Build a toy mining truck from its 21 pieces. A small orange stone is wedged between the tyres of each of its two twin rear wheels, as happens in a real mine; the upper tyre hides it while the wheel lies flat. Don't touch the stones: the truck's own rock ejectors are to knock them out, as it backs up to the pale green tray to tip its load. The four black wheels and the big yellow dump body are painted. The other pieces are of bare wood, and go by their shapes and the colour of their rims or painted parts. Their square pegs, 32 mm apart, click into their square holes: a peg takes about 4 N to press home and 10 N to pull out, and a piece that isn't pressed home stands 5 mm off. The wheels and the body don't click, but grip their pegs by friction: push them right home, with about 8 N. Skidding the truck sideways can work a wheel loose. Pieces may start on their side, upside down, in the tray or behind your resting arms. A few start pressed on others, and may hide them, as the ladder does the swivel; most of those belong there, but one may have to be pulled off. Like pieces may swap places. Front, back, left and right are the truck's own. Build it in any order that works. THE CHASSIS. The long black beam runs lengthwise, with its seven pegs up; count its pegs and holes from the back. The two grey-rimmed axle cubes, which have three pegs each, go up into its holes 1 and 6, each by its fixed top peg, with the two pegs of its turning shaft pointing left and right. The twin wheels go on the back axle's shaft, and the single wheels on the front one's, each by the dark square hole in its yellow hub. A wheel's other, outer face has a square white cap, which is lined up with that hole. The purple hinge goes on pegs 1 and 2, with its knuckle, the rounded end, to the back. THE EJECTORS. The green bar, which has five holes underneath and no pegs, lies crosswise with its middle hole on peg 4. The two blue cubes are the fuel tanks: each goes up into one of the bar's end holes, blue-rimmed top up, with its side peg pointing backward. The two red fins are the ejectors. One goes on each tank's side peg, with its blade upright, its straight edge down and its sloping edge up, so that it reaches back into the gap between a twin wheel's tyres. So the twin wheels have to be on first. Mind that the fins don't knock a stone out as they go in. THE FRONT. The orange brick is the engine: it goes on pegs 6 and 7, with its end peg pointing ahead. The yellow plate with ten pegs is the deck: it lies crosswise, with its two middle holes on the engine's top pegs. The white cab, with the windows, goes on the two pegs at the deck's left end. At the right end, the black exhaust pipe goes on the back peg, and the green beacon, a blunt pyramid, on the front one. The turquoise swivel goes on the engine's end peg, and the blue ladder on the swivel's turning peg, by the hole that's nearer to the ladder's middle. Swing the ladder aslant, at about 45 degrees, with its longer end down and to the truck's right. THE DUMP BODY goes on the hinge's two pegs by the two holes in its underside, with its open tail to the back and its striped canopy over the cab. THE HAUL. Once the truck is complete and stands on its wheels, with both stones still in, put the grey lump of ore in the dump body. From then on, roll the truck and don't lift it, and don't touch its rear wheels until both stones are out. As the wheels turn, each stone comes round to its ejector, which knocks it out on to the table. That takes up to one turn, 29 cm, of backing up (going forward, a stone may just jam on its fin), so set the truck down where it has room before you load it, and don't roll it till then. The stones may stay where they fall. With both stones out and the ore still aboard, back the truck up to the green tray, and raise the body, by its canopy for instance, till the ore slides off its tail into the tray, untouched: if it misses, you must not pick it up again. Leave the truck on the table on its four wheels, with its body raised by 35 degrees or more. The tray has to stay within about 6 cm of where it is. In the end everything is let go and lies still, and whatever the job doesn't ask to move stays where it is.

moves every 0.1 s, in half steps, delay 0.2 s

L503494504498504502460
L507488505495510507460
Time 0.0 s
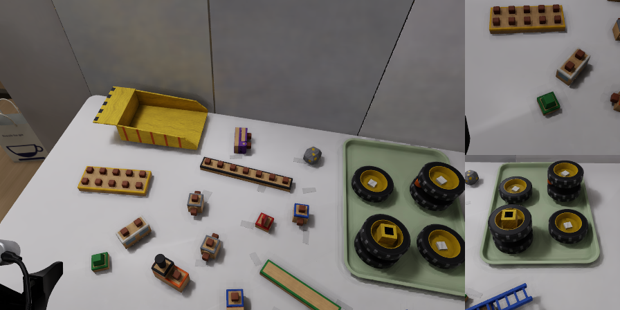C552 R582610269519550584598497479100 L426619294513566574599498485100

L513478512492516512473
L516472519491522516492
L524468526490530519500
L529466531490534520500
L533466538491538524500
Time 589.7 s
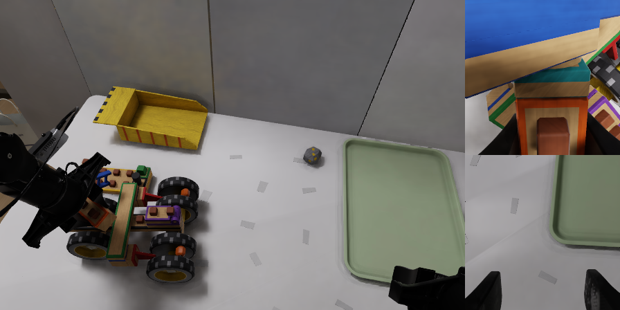C552 R564622293490578562598518494051 L441632322521596519558472576031

R522502497513486473500 L453514512480456510490
R518502498512490479500 L451514512480456510490
R516502499508492482500 L451514512480454510490
R508502500506492489500 L454514514480456510490
R504502501505496493500 L456514515482458512490
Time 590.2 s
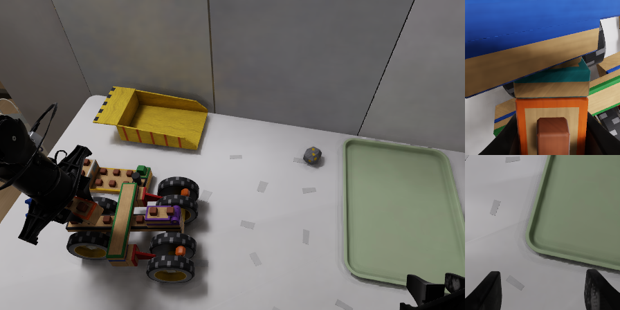C552 R568622292496573568600501504051 L434634324512599511532486594031

R502502502503496495500 L460514515484464512490
L463516516484468510490
L472522514488478509490
L482526510491486506490
L489526506495492505490
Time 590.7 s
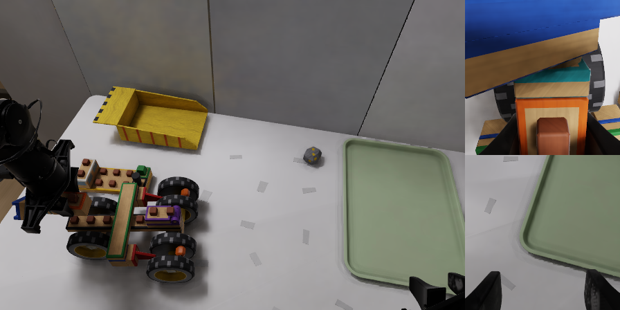C552 R569622292497573569600497508051 L428635328506600504509495599031

L491526506497494505490
L491524506497496505490
L492526502497496505490
L494526501
L494526499
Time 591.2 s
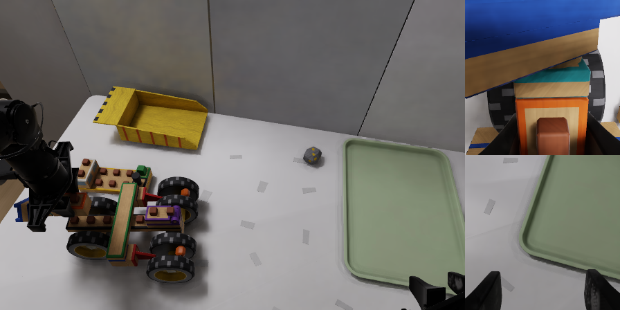C552 R569622292497572569600496508051 L427638329504600501502499600031

L494520499
L494516499
L494514499
L494514499
L493512497
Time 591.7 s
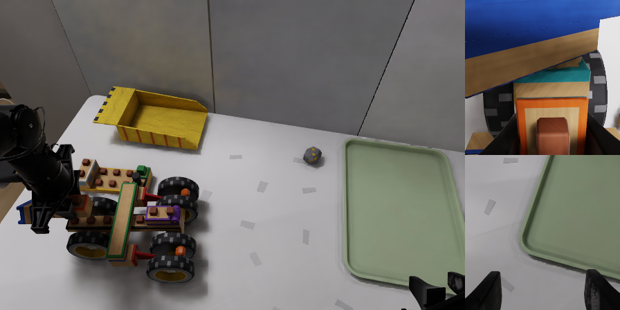C552 R569622292497572569600496508051 L427640330504600501500499600031

L493512497
L493512497
L493512497
L493512497
L496510499
L498506500
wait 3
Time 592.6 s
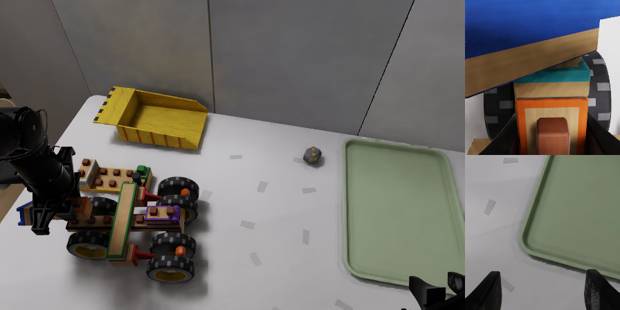C552 R569622292497572569600496508051 L426642329502600500501500600031

L502508500
L506516499
L506516499
L506516501498500498490
L504516501
L504514499
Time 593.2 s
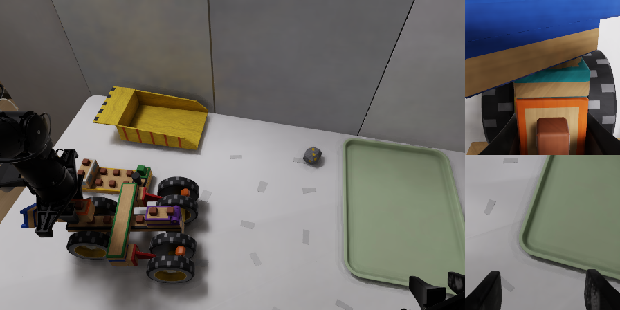C552 R569622292497572569600496508051 L427644329502600500501500600031

L504514499
L502514500
L502510500
L502504500
hold
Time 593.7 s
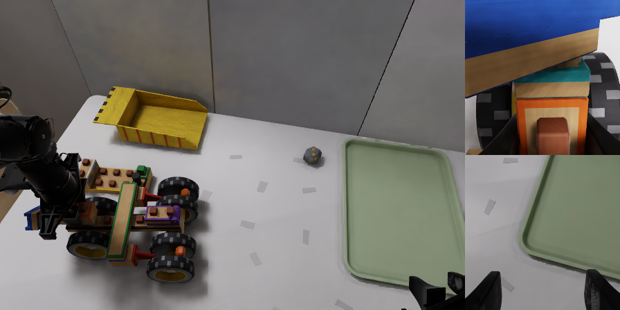C552 R569622292497572569600496508051 L427647329502600499501501600031

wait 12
L502500500
hold
L502500500
hold
hold
hold
hold
hold
hold
hold
hold
L502502500
L502506502
L502508502
L500510502
L500510502
L500510500
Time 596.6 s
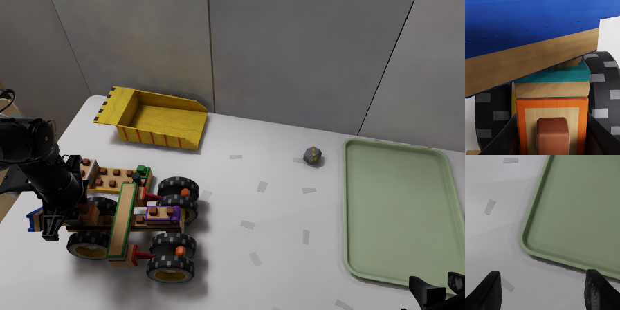C552 R569622292497572569600496508051 L428648329502600499501501600031

L500508500
L500504500
hold
hold
hold
